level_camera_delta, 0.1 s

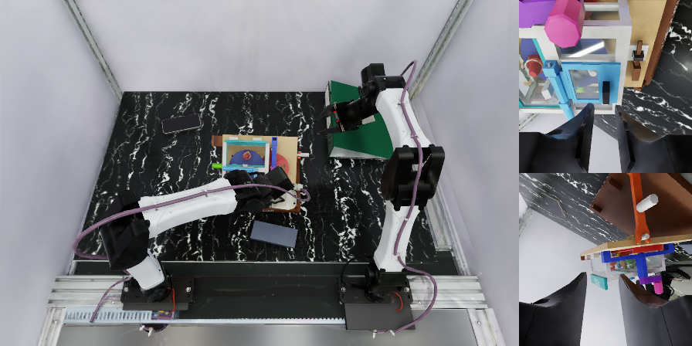R 177 758 614, -58 79 20, 30 44 -85, 34. L -49 809 430, 2 81 59, -3 59 -81, 23. Camera 968, -1 86 51, 100 1 0

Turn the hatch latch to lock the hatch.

R500500500500500500501 L502510507498500499501
